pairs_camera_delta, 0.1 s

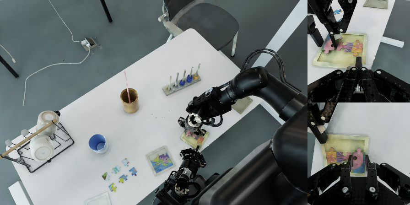R 175 141 1124, 0 39 92, -85 -49 21, 33. L 208 218 1092, 42 -50 75, 87 44 -19, 0. Camera 1108, 0 -40 -92

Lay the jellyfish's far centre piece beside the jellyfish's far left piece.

R: position x=-1 y=+0 z=+3 rotation rx=+0.2 ry=-0.1 rz=-0.2 grip=+1 | L: position x=+0 y=+0 z=+0 grip=+1
